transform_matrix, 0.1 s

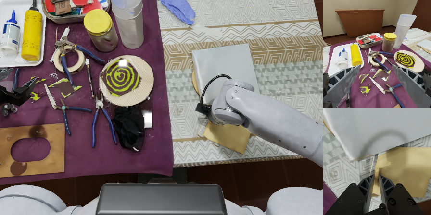R 258 -174 17, 0 0 -100, -35 -94 0, 9. L 351 403 183, 75 -30 -59, -36 -93 1, 78. Camera 102 1 845, 24 0 -97, 0 -100 0
right matrix: 0.937 -0.349 0.003 0.258 -0.349 -0.937 0.000 -0.174 0.003 -0.001 -1.000 0.017; gripper: 0.009
left matrix: 0.558 -0.361 0.748 0.351 -0.204 -0.933 -0.297 0.403 0.805 0.013 -0.594 0.183; gripper: 0.078

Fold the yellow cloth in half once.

right matrix: 0.937 -0.349 0.003 0.257 -0.349 -0.937 -0.001 -0.173 0.004 0.000 -1.000 0.016; gripper: 0.000
